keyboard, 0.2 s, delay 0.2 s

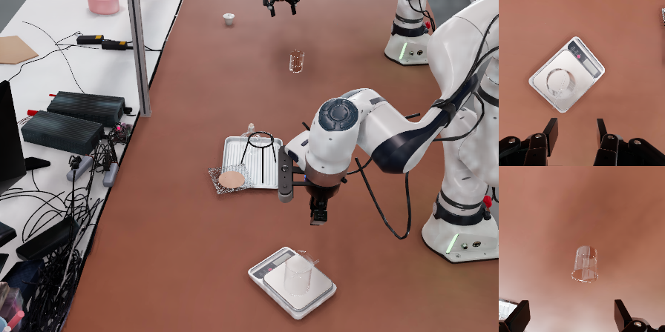R 160 1073 2205, 21 76 -62, 90 9 42, 90. L 166 942 961, -2 96 28, 3 -28 96, 45. Camera 1258, 1 64 76, 100 -2 0

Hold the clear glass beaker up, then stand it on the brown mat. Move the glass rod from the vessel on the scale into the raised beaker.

R> d8 f20 s6 k2 e3 l2 L> d5 f19 s9 x1
